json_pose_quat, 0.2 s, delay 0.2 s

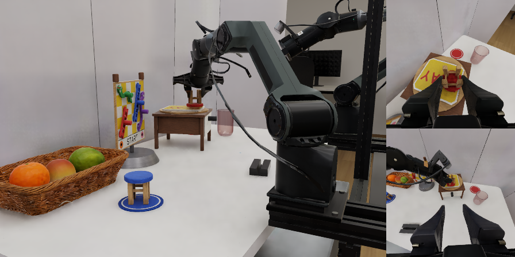R 247 -258 281, 81 24 -53, 28 -96 0, 39. L 460 -181 184, 48 -60 -64, -79 -62 0, 39. Camera -123 877 282, 48 -86 -18, -87 -49 0
{"right": {"position": [0.247, -0.258, 0.281], "rotation": [0.069, -0.866, -0.123, -0.479], "gripper": 0.039}, "left": {"position": [0.460, -0.181, 0.184], "rotation": [0.184, 0.814, -0.397, 0.382], "gripper": 0.039}}

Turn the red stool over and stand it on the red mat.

{"right": {"position": [0.247, -0.258, 0.280], "rotation": [0.069, -0.867, -0.124, -0.479], "gripper": 0.040}, "left": {"position": [0.460, -0.181, 0.219], "rotation": [0.185, 0.813, -0.395, 0.386], "gripper": 0.034}}
